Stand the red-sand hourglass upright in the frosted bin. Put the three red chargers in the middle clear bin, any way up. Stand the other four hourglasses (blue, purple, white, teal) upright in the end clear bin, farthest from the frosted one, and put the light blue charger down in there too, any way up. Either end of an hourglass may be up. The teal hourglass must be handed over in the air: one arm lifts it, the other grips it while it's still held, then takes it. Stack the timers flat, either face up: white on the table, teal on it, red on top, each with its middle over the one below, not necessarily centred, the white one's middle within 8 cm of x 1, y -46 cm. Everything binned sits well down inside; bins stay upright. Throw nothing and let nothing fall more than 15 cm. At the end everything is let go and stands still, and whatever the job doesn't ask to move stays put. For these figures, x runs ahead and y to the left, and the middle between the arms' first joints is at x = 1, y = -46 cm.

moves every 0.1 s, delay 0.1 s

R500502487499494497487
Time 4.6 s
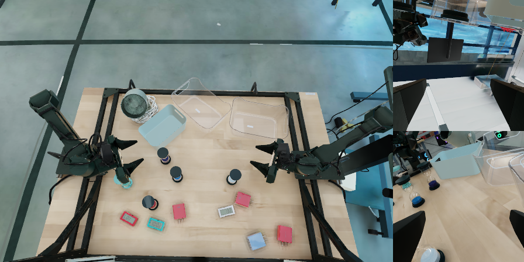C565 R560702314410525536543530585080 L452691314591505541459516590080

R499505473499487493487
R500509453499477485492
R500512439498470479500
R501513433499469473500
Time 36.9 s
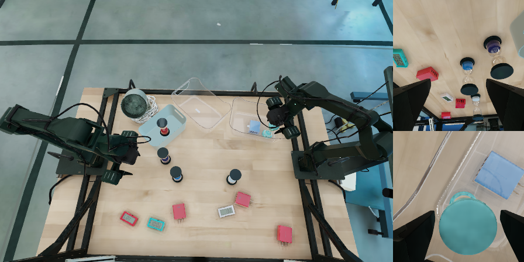C565 R587711348476597491468500595063 L447693300541591489527500596069

hold
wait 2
R498488499
R497476499
R478476495501495501500
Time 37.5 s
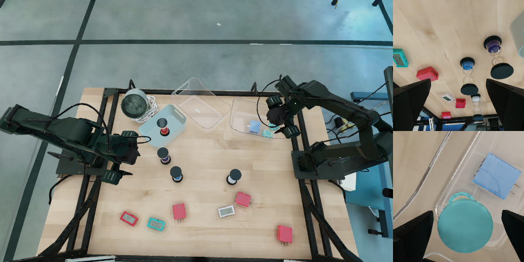C565 R586708348476597492468500595065 L447693300541591489527500596069

R460484490502491501500
R441491485503491502500
R431495483504494503500
R426497481504500505500
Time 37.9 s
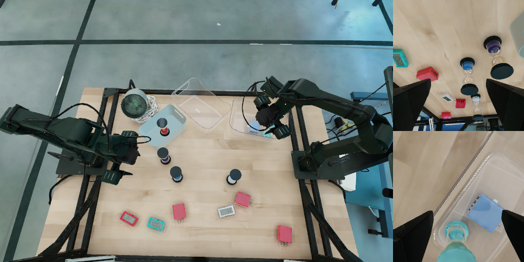C565 R569703343475597492458497591065 L447693300541591489527500596069

R425497481504504507500
R426496482502509508500
R426495483501513509500
R426495482500515511500
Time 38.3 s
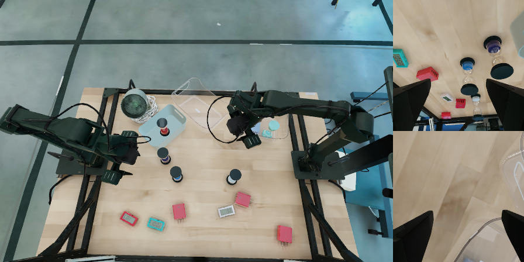C565 R539702336466594498465490593065 L447693300541591489527500596069

R426495481499517512500
R426496481497518512500
R426496482496518512500
R426495481495517512500
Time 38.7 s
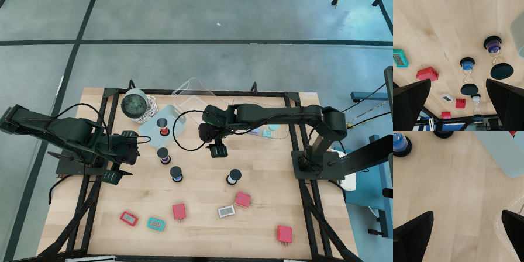C565 R510701329453588506490488599065 L447693300541591489527500596069

R426495482494516512500
R430497482494514511500
R435500483494512510500
R454504488496508507500
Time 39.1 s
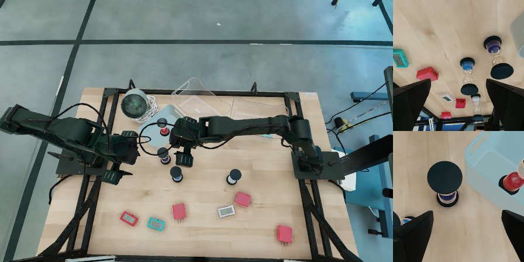C565 R481701322442580511512495599065 L447693300541591489527500596069

R470506493498505504500
R486504496
R495501498
R500500498
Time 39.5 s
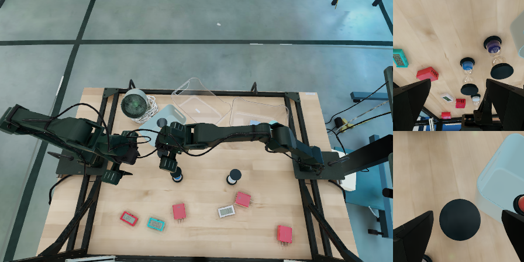C565 R470703320439578513519498598065 L447693300541591489527500596069

hold
hold
hold
hold
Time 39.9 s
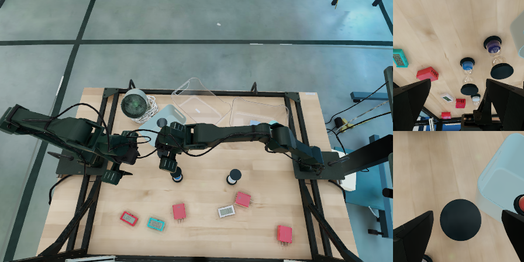C565 R470703319439578513519498598065 L447693300541591489527500596069

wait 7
R494511498499501502500
R487523498498502503500
R491526498
R497521500
R499509500
